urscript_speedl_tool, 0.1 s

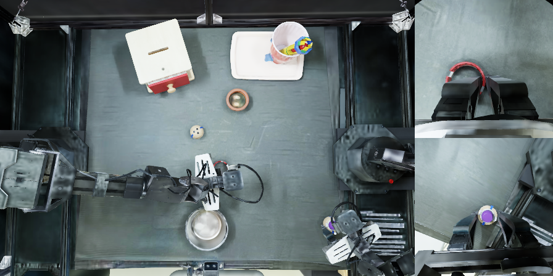R 350 829 -189, -18 93 33, 88 0 48, 39. L 32 836 -54, 50 86 9, 18 0 -98, 3. Camera 849, -1 100 8, 100 1 0

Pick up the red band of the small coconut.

speedl(in_tool([0.015, -0.004, -0.020, -0.01, 0.00, 0.03]), a=5) # right
rq_move(255) # right
speedl(in_tool([0.019, 0.008, -0.030, -0.03, 0.02, -0.01]), a=5) # left
rq_move(255) # left
